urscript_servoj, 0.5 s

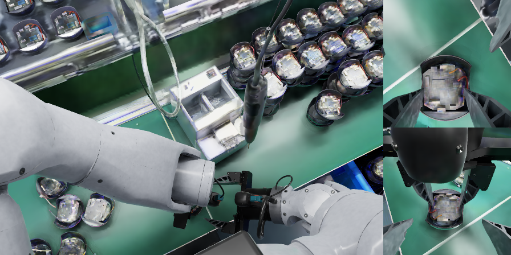R joints 20 52 -84 -134 4 -1 27, 156 -95 68, 48 70 -53, 83 -56 1, 79. L joints -18 -100 45 -115 -77 39 -7, 190 -41 37, 0 0 -100, -80 60 0, 45. Camera 94 -15 802, 32 -15 -94, -43 -90 0
servoj([0.3422, 0.9139, -1.4609, -2.3373, 0.0739, -0.0109, 0.4785]) # right
rq_move(13) # right
servoj([-0.3179, -1.7386, 0.7802, -2.0106, -1.3407, 0.6809, -0.1253]) # left
rq_move(115) # left

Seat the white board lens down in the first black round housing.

servoj([-0.3149, -1.7403, 0.7830, -2.0079, -1.3373, 0.6773, -0.1256]) # left
rq_move(138) # left
